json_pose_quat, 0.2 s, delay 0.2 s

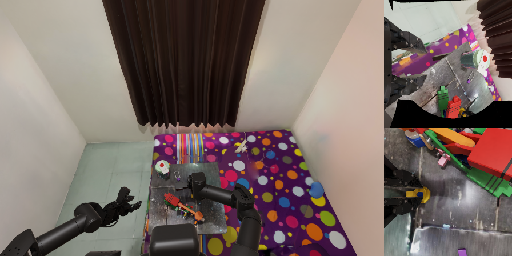R 477 -96 30, 0 0 -100, 99 11 0, 19. L 390 259 153, 56 -33 -76, -50 -87 0, 51. Camera -40 -46 1335, 65 -2 -76, 0 -100 2
{"right": {"position": [0.477, -0.096, 0.030], "rotation": [0.000, 0.669, 0.743, -0.002], "gripper": 0.019}, "left": {"position": [0.390, 0.259, 0.153], "rotation": [0.091, 0.907, -0.243, 0.332], "gripper": 0.051}}

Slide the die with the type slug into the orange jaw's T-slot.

{"right": {"position": [0.479, -0.122, 0.058], "rotation": [-0.001, 0.670, 0.742, -0.004], "gripper": 0.036}, "left": {"position": [0.390, 0.259, 0.154], "rotation": [0.091, 0.907, -0.242, 0.332], "gripper": 0.050}}
